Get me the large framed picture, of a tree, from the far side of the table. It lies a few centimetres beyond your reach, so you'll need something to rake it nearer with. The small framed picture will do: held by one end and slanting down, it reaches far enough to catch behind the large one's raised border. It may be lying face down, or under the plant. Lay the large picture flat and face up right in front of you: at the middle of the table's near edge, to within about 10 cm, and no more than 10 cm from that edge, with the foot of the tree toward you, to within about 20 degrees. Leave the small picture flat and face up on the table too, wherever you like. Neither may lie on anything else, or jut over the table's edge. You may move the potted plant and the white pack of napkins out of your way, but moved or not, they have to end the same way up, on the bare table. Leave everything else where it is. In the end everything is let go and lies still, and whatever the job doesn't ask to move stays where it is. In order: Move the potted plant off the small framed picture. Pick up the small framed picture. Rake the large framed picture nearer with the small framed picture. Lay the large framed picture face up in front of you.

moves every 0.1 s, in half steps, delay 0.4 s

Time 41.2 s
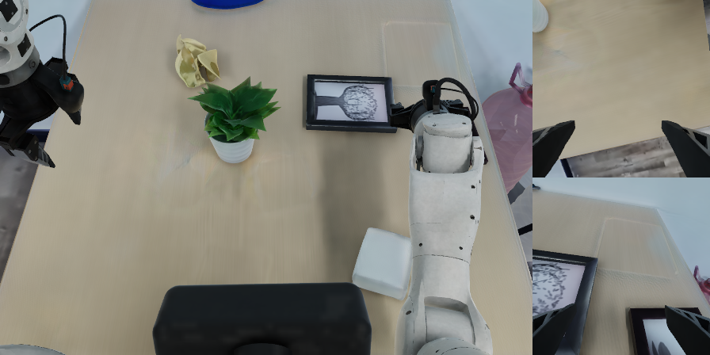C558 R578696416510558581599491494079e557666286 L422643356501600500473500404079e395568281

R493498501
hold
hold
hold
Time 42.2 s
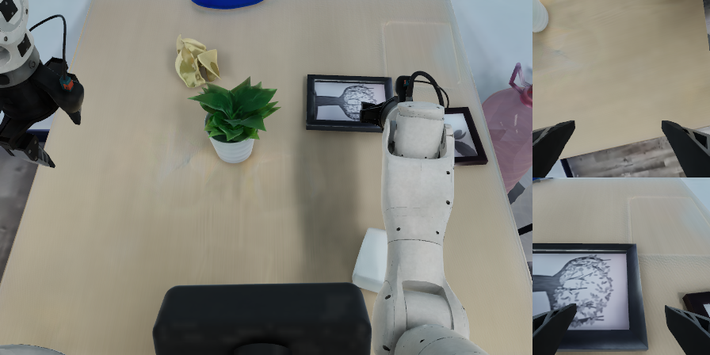C558 R566698416505564576600500494079e552664292 L422643356501600500473500404079e395568281

R524524543e516458547
R522520539e515456546
R520514533e515458540
R517508525e513466532
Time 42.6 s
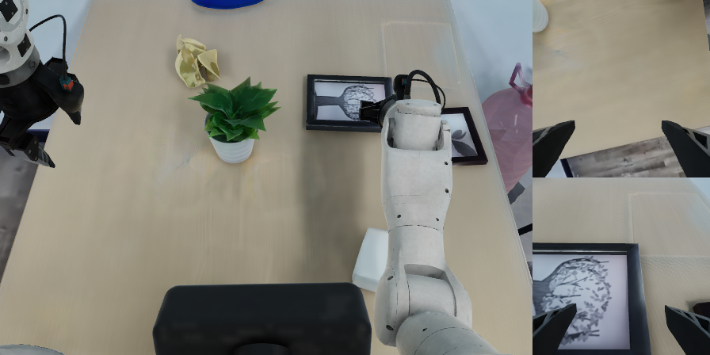C558 R568704424504564576600501494079e553659297 L422643356501600500473500404079e395568281

R514502515e508478520
R510498507e504490510
R506498503
R506498500
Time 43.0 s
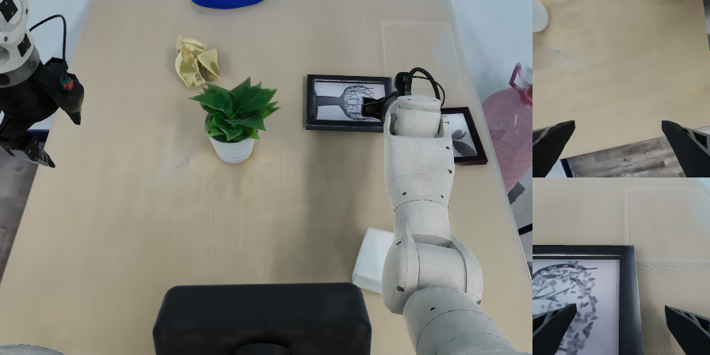C558 R571709430504565576600501494079e555653304 L422643356501600500473500404079e395568281

R506498500
R506498500
R504500502
hold
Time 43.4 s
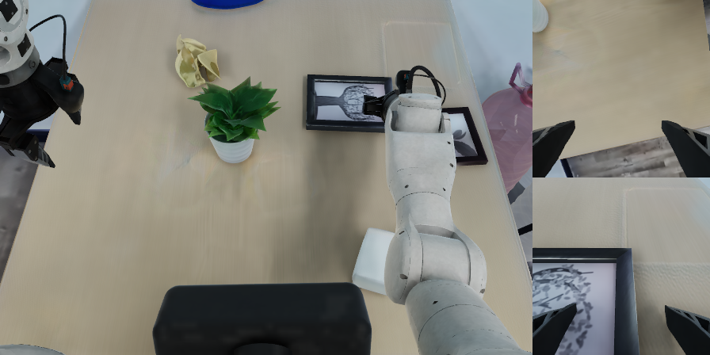C558 R571709431504564576600501494079e556651306 L422643356501600500473500404079e395568281

hold
R501500499500500500466
R501504499500500500466
R500506500499500499480
R500508500
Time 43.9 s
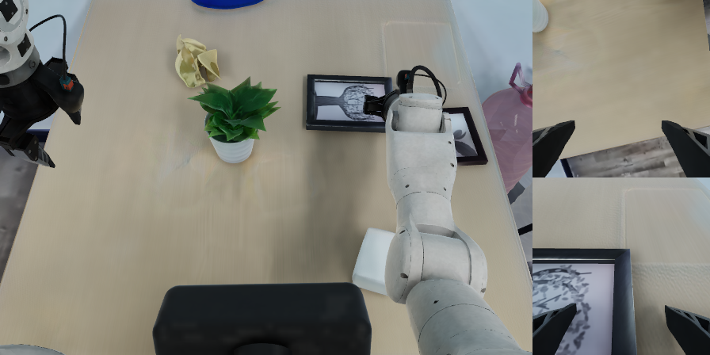C558 R572709431504564576600501494079e556651306 L422643356501600500473500404079e395568281

R500508500
R499510499
R500500500
R500500500500500500500
